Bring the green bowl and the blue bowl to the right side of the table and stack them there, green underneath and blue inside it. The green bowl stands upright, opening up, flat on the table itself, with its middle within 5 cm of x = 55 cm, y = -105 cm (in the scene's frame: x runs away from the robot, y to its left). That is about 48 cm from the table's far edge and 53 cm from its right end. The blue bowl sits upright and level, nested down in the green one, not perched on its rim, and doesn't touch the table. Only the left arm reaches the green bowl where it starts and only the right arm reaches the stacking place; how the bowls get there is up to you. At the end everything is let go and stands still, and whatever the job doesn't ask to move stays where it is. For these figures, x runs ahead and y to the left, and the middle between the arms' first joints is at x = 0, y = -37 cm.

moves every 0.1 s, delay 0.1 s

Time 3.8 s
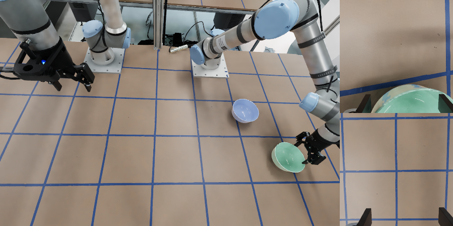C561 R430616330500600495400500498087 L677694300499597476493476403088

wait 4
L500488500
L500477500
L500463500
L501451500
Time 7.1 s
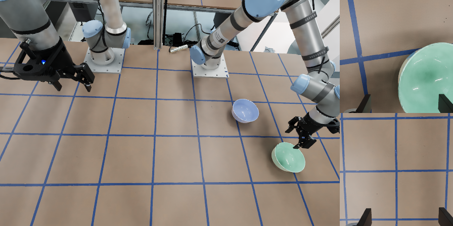C561 R430616330500600495400500498087 L664684316497597476490476403088

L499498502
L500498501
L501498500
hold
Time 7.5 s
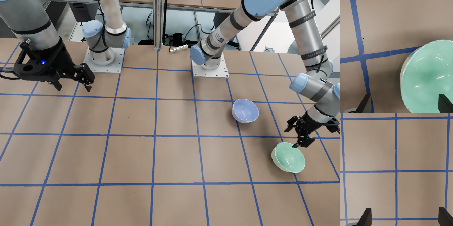C561 R430616330500600495400500498087 L664684317497597476490476403088

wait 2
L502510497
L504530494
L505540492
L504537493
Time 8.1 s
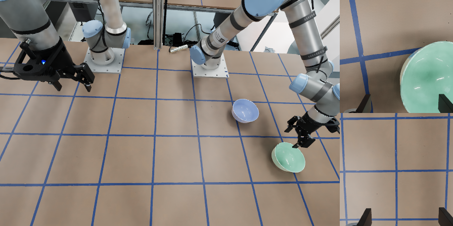C561 R430616330500600495400500498087 L664686316498597476490476404088

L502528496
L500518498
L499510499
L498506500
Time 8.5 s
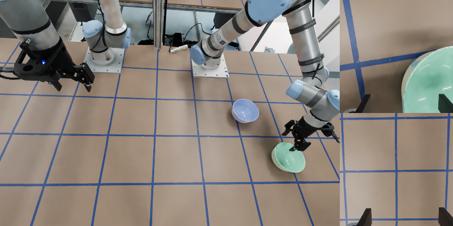C561 R430616330500600495400500498087 L666693315498597476490476404088

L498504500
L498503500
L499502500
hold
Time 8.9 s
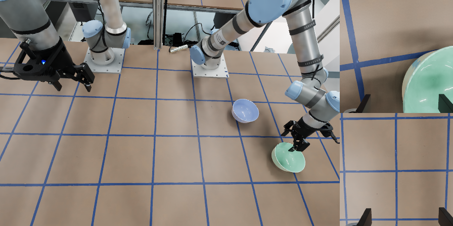C561 R430616330500600495400500498087 L665694315498597476490476403088

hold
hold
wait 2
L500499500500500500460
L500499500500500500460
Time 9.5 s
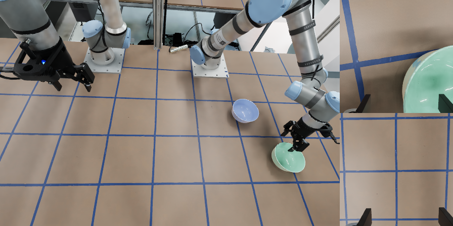C561 R430616330500600495400500498087 L665694315497597476490476403088

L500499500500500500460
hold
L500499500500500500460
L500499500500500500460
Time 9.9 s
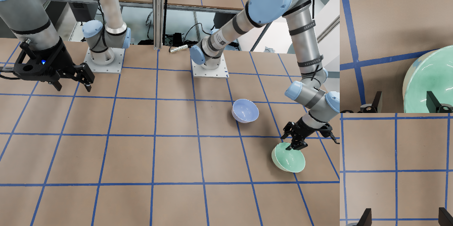C561 R430616330500600495400500498087 L665694315497597476490476403054

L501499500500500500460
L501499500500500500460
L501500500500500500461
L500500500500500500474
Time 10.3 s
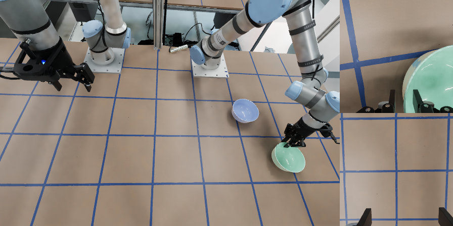C561 R430616330500600495400500498087 L665694315497597476490476403012

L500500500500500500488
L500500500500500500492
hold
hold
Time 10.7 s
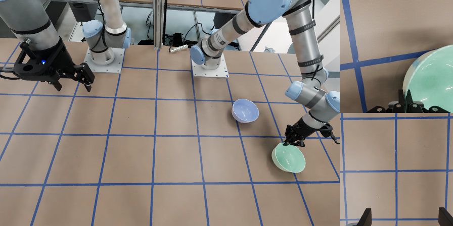C561 R430616330500600495400500498087 L665694315497597476490476403004

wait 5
L500487500
L500474500
L500458500
L500446500
L500455500
L500467500
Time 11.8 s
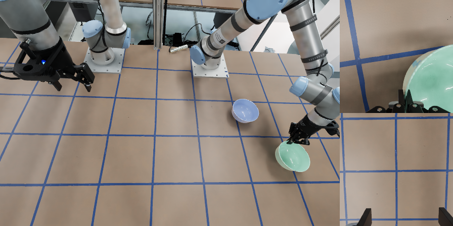C561 R430616330500600495400500498087 L665684315497597476490476403004

L500481500
L500490500
L500496500
hold
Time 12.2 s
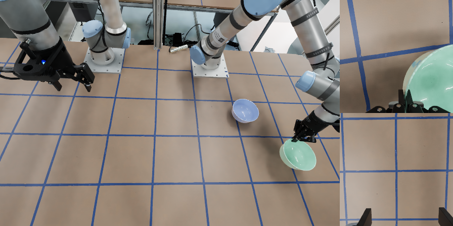C561 R430616330500600495400500498087 L665678315497597476490476403004

L500503500
L500504500
L500504500
L500504500
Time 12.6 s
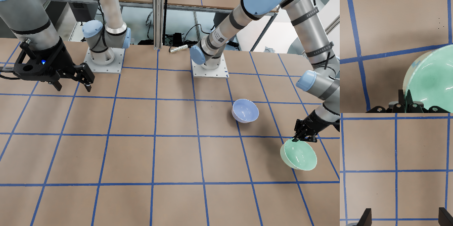C561 R430616330500600495400500498087 L665678315498597476490476403004

L500504501
L500503501
hold
hold
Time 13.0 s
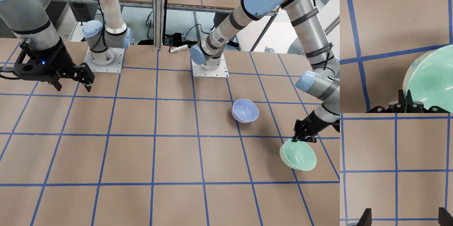C561 R430616330500600495400500498087 L665679315497597476490476403004

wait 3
L486501495500502500497
L450504485500509500497
L398510475500518500497
L341515470499527500497
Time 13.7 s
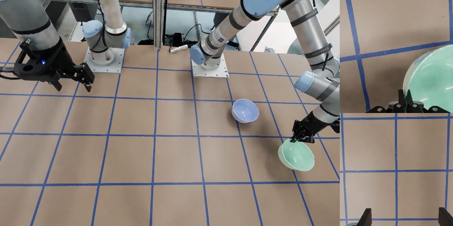C561 R430616330500600495400500498087 L659680313496597477486476404004

L360513475499524499497
L393509484499518500497
L371511492499522500497
L341514502500527500497
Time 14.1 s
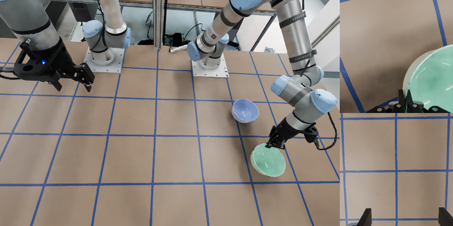C561 R430616330500600495400500498087 L627683308492597477468476408004

L362512504500524500497
L394509506500518500497
L387510515499520500497
L384510522499521500497
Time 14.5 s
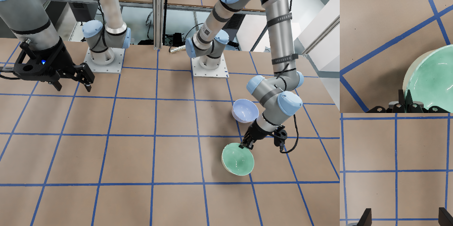C561 R430616330500600495400500498087 L595686309488597480452476416004

L391510523499520500497
L417507519499515500497
L448504513500510500497
L472501508500505500497
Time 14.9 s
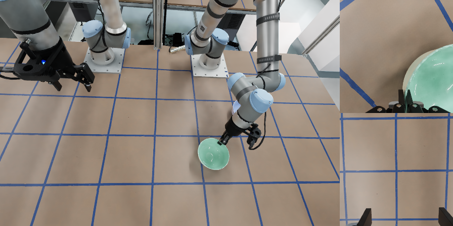C561 R430616330500600495400500498087 L572689313485597481440476424004

L486500504
L493499502
L496499501
L498499500
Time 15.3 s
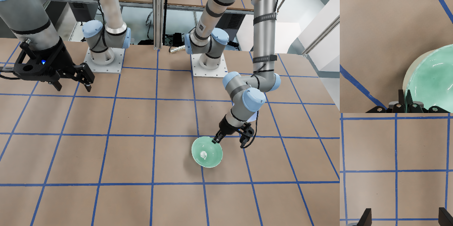C561 R430616330500600495400500498087 L568689315484597482438476425004

hold
hold
L501504499
L501509499
L501512499
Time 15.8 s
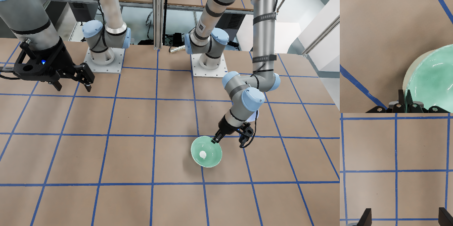C561 R430616330500600495400500498087 L568689314484597481438476425004

L501515500
L501514500
L501512500
L501509501500500500527
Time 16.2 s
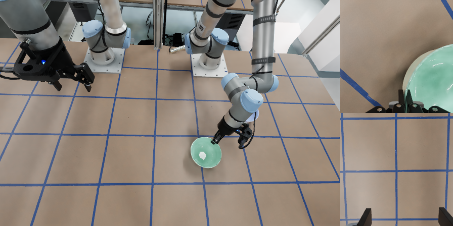C561 R430616330500600495400500498087 L568691314484597481438476425004

L501507501500500500527
L501505501500500500527
L501504500500500500527
L501503500500500500517
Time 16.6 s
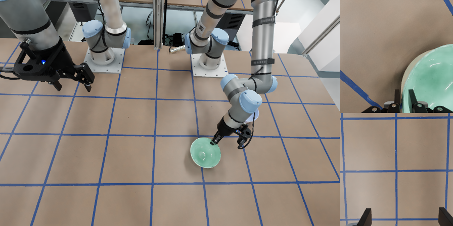C561 R430616330500600495400500498087 L568693314484597481438475425028

L501503500
L505487503
L508472505
L517452507
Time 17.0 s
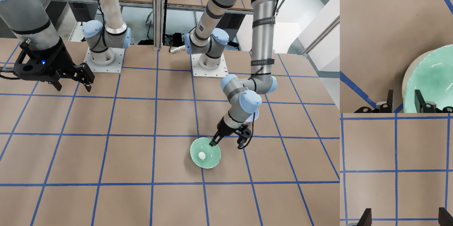C561 R430616330500600495400500498087 L568693315484597481438476425030

L525435507
L534426505500500500504
L541421504
L533438502500500500511
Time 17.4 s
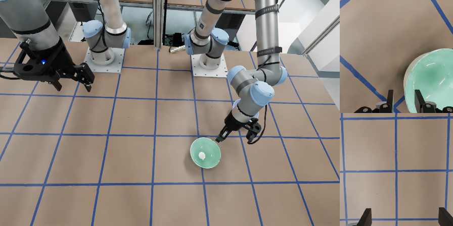C561 R430616330500600495400500498087 L574680316484597481438476425030

L537438501500500500511
L539438501500500500508
L545433500500500500516
L549428500500500500510
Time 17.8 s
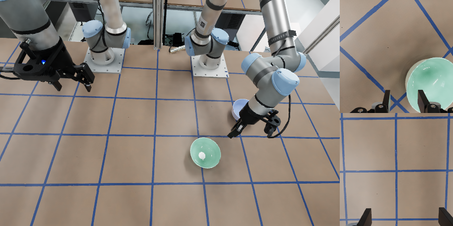C561 R430616330500600495400500498087 L584663316484597482438476425042

L552424500500500500517
L540441500500500500517
L541440500499500500511
L542439500499500500518
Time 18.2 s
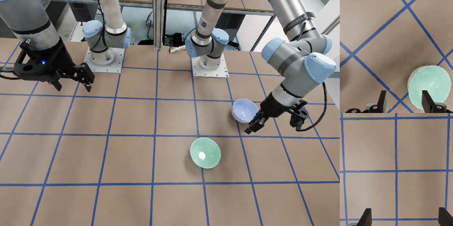C561 R430616330500600495400500498087 L594649316484597482438476425053

L546433500499500500512
L550428500500500500518
L552424500500500500518
L540441501500500500518
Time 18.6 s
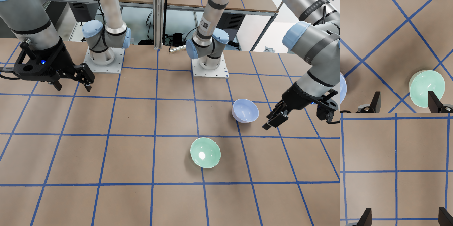C561 R430616330500600495400500498087 L605634316484597482438476425066

L541441501500500500515
L542440501500500500509
L544437500500500500511
L546434500500500500507
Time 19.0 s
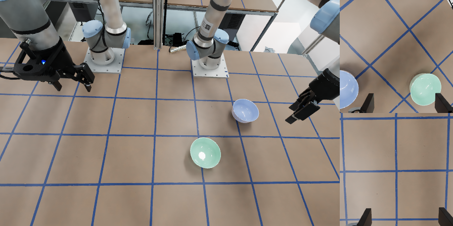C561 R430616330500600495400500498087 L616619316485597482438476425082

L535449500500500500505
L524465501500500500505
L513479501
L506489501
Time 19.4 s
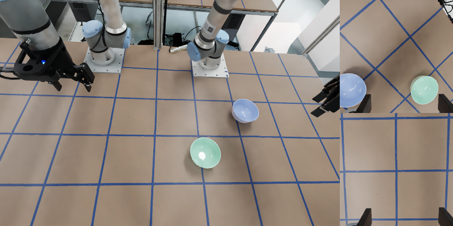C561 R430616330500600495400500498087 L625607316485597482438476425087

L503494500
L501497500
L500498500
hold
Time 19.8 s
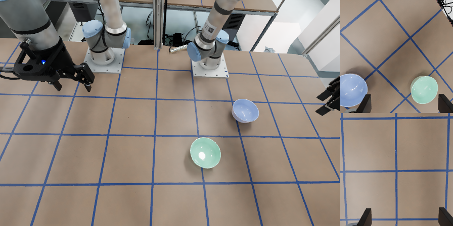C561 R430616330500600495400500498087 L626605316485597482438476425087

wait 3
R505503495
R521511482499502498500
R546525463498505497500
R578543443497508494500
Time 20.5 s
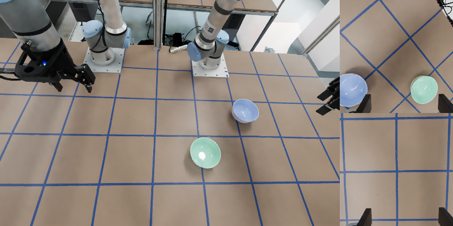C561 R432618328501600495400501499087 L626605316484597482438476425087

R613563429497511492500
R598554442498509493500
R623570441499510491500
R594553460499507494500
